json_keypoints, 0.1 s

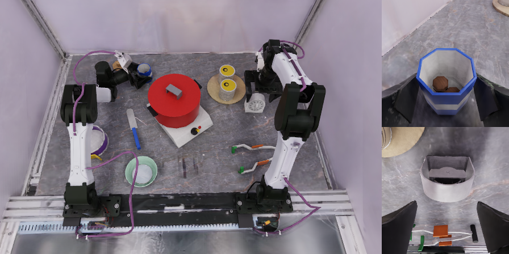R 407 -338 96, 16 1 -99, -4 -100 -2, 87. L 601 156 43, 49 -87 -1, -87 -49 -1, 76. Camera -150 -31 903, 47 -2 -88, -2 -100 1
{"right": {"points": [388.6, -339.4, 214.6, 409.8, -284.5, 97.2, 405.2, -391.3, 95.1]}, "left": {"points": [541.7, 260.7, 44.1, 559.1, 132.6, 43.1, 642.7, 180.1, 43.7]}}

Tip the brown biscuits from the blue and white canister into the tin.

{"right": {"points": [388.7, -339.2, 214.5, 409.9, -284.2, 97.1, 405.4, -391.3, 95.0]}, "left": {"points": [541.9, 261.3, 43.1, 576.6, 143.2, 42.5, 624.0, 169.6, 42.8]}}
